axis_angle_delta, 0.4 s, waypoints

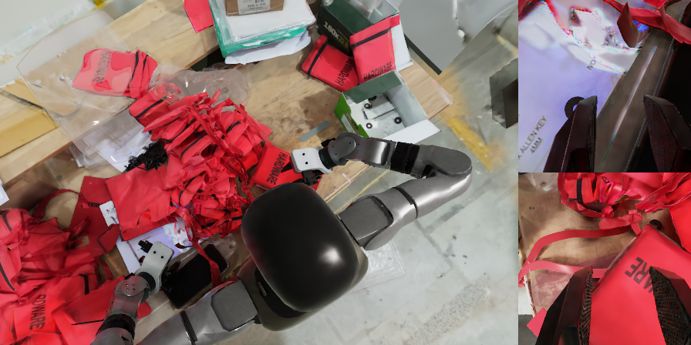R 174 -101 114, 20 76 -62, 97 -26 0, 34. L 160 238 35, 24 -46 -85, -87 -49 2, 28. Camera 24 53 876, 25 -13 -96, -52 -86 -2

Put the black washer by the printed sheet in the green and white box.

right position: 0.0 0.0 0.0; rotation: -0.41 -0.78 0.47 0.1; gripper: 3.4
left position: -0.3 4.2 0.0; rotation: -0.37 -0.68 -0.63 1.7; gripper: 2.8
